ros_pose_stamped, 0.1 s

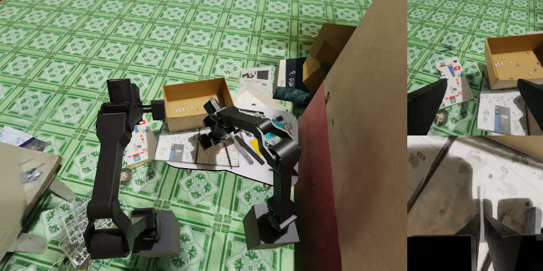R 356 -44 27, 19 9 -98, 46 -89 1, 3. L 350 229 291, 76 0 -65, -1 -100 -1, 86. Camera -131 40 861, 53 -3 -85, -7 -100 -1
right_pose: {position: {x: 0.3557, y: -0.0444, z: 0.0272}, orientation: {x: -0.966, y: -0.235, z: -0.105, w: 0.020}}
right_gripper: {position: 0.0028}
left_pose: {position: {x: 0.3495, y: 0.2291, z: 0.2908}, orientation: {x: -0.908, y: 0.005, z: -0.419, w: 0.004}}
left_gripper: {position: 0.0858}

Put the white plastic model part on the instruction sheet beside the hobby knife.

right_pose: {position: {x: 0.3579, y: -0.0438, z: 0.0274}, orientation: {x: -0.966, y: -0.233, z: -0.107, w: 0.021}}
right_gripper: {position: 0.0000}
left_pose: {position: {x: 0.3496, y: 0.2291, z: 0.2910}, orientation: {x: -0.908, y: 0.005, z: -0.419, w: 0.004}}
left_gripper: {position: 0.0860}
